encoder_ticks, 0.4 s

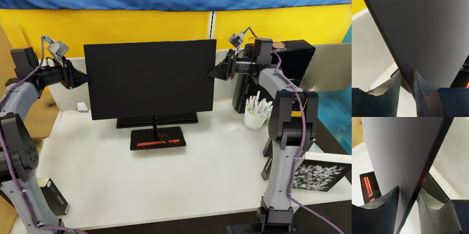R joints -9 115 103 -4 -72 -5, 516 -222 300, 43 90 -9, 88 -44 -19, 25. L joints 10 109 100 -9 62 15, 518 256 312, 60 -79 -15, -79 -61 3, 19. Camera -222 6 772, 72 -8 -69, -12 -99 0
1950,3361,3216,2007,1227,1996,25,2161,3288,3184,1941,2748,2218,19

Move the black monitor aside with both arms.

1952,3360,3251,2032,1274,1926,0,2136,3296,3220,1959,2722,2257,0
